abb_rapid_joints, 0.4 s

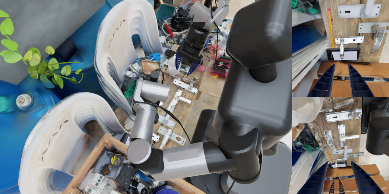R joints -47 -91 71 -134 101 -37 -114, 237 -176 212, 6 41 -91, -97 22 3, 53. L joints -68 40 -74 -104 63 91 109, 326 115 166, 4 16 -99, -99 14 -2, 30. Camera 196 433 1295, 14 -36 -92, -94 -35 0
T_ROB_R: MoveAbsJ [-46.5,-91.2,70.6,-133.9,100.7,-37.2,-113.5], vmax, fine, tool0;
T_ROB_R: g_MoveTo 52.8;
T_ROB_L: MoveAbsJ [-68.1,40.4,-73.9,-103.8,62.8,90.9,109.4], vmax, fine, tool0;
T_ROB_L: g_MoveTo 29.6;

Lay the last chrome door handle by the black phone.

T_ROB_R: g_MoveTo 53.6;
T_ROB_L: MoveAbsJ [-68.7,40.8,-73.4,-104.5,63.2,91.3,109.3], vmax, fine, tool0;
T_ROB_L: g_MoveTo 29.8;
